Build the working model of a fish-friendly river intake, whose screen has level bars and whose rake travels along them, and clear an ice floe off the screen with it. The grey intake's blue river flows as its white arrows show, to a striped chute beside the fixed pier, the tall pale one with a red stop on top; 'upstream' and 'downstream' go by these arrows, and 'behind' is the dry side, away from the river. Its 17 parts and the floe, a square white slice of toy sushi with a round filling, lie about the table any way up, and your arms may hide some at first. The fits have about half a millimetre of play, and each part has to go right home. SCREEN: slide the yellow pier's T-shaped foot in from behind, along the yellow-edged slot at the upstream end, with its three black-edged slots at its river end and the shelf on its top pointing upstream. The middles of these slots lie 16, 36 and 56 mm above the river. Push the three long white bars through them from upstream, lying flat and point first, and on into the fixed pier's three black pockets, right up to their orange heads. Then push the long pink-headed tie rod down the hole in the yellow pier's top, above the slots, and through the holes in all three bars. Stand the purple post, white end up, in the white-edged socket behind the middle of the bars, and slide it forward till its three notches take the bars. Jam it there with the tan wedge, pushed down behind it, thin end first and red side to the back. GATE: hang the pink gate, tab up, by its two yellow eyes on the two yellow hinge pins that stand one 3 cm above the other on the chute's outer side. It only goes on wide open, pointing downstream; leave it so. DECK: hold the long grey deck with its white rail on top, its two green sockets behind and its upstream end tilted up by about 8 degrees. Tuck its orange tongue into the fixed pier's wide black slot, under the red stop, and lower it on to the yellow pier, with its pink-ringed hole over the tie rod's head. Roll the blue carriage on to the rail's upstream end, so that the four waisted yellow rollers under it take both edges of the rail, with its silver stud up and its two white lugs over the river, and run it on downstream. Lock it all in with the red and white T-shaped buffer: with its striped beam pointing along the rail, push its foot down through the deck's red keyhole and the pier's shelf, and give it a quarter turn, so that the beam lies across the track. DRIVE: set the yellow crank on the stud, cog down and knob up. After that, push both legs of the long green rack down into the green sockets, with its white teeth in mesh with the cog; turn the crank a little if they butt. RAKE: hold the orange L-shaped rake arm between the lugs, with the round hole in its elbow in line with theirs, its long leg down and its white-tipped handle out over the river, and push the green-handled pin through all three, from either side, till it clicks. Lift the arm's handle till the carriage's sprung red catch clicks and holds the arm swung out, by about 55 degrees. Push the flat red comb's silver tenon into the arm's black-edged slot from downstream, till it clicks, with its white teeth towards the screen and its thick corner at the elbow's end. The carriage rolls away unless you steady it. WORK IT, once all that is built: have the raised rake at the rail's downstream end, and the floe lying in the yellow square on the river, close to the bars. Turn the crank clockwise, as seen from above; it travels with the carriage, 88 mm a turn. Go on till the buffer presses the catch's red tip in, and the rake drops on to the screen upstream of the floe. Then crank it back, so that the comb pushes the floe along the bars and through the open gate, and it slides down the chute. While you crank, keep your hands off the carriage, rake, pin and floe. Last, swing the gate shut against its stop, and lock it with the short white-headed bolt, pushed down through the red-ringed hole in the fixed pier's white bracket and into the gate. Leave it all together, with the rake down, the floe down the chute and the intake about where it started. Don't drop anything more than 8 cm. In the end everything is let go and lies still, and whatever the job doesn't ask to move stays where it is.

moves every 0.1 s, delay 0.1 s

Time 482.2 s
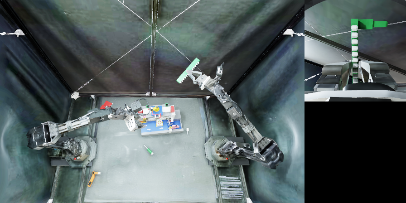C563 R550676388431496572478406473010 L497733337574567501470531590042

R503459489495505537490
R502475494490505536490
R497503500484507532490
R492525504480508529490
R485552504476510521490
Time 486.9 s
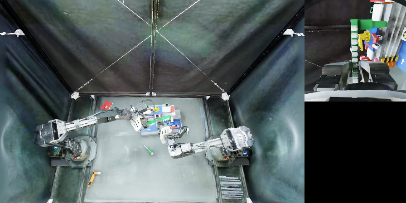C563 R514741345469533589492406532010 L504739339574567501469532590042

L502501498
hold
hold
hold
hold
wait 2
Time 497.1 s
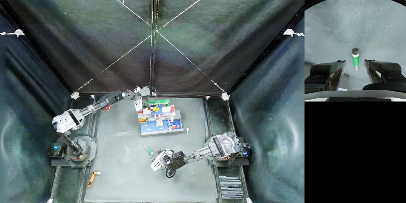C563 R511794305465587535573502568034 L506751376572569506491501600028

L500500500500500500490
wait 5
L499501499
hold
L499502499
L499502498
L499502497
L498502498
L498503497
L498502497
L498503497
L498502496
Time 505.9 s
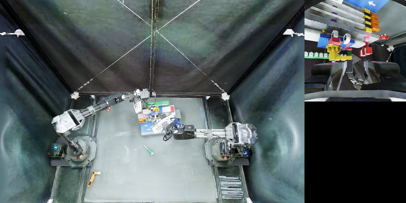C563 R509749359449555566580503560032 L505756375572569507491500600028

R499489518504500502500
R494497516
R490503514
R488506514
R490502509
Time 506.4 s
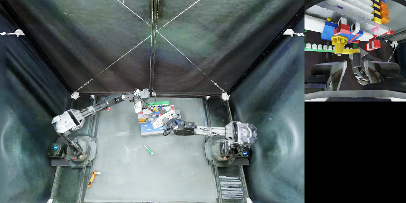C563 R509747366448552568580502560032 L505756375572569507491500600028

R493498506
R495496503
R495495502
R496496502
R496496502
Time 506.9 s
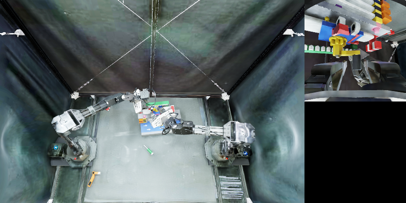C563 R507748367448552568580502560032 L505756375572569507491500600028

R497497502
R499499501
hold
hold
hold
R500499500500501500468
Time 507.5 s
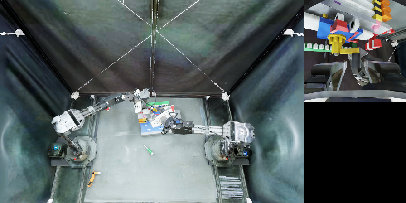C563 R507748367448551568580502560032 L505756375572569507491500600028

R500499500501501500468
R499500500500500500481
R500501499500500500485
R500501499500500500485
R500500500500500500485
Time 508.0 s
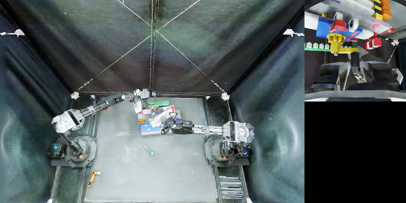C563 R507747368448550569581503559016 L505756375572569507491500600028

hold
hold
hold
hold
hold
hold
hold
hold
hold
L500501500
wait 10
R501500498
R502500497
R503500496
R504500494
R505501494 L500501500
R506500493 L500500500
R505500492
R506500493 L500499500
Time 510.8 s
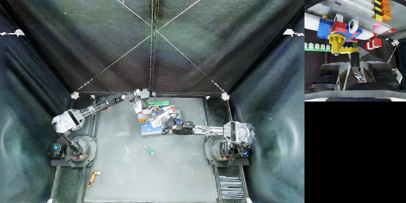C563 R508747367448550569581502559016 L505756375572569507491500600028

R505500493
R505500494
R504500494
R503501495
R502501496
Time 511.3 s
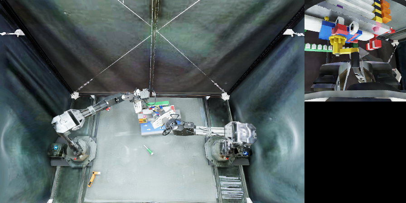C563 R509747366448550569581502559016 L505756375572569507491500600028

R502500496
R502500496
R502500496
R501501496
R500500497
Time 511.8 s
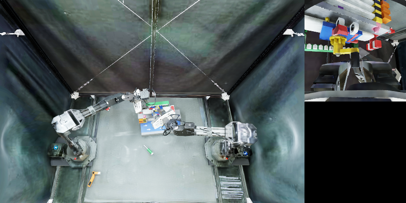C563 R510747365448550569581502559016 L505756375572569507491500600028

L500500500
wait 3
L500501500
R499501499
R498500498
R498501498
R498500497 L500502500
R497500497 L500502500
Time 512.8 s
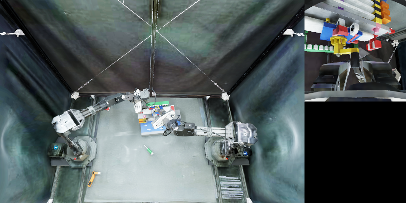C563 R510747365448550569581502559015 L505756375572569507491500600028

R498500499
hold
L500502500
R498500500
R498500500
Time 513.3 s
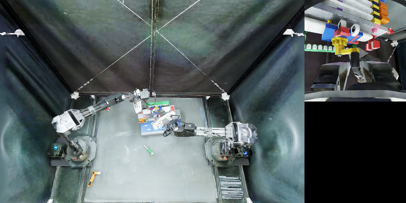C563 R510747364448550569581502559015 L505756375572569507491500600028

R498500500
R498500500
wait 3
L500501499
L500502500
hold
R499500499500499500515
R500500500500500500515
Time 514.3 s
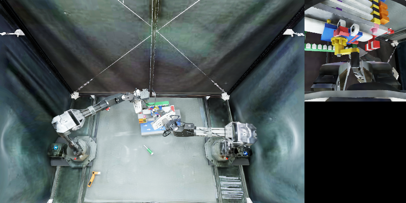C563 R509747364448551569581502559016 L505756375572569507491500600028

R499500500500500500513
R502500504
R503498506 L500500500
R503499506
R503499505
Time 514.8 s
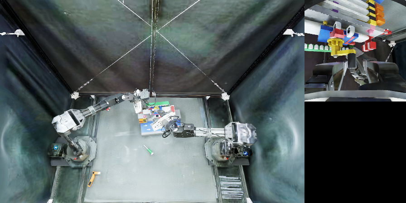C563 R508748362447551568580503560029 L505757375572569507490500600028

R508494497
R513489488
R511492479499499500500 L500500500
R508500474498498499500 L500501500
R501515471496497496500
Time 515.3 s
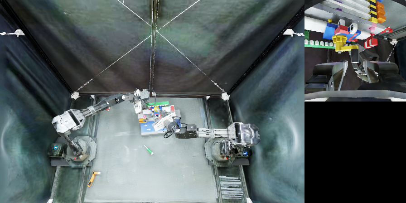C563 R511745360448550569581504558029 L505757375572569507491500600028

R495524469494496495500
R492537462491495494506 L500501500
R490545457489495492506
R491551450488495491505
R492553446488495490500
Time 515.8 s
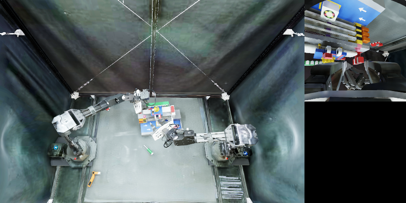C563 R508756346449561560579505561033 L505757375572569507491500600028

R494552442488495490500 L499502500
R497549442488495491500
R502549441489495490500
R504548442489496490500
R508544446490497490500
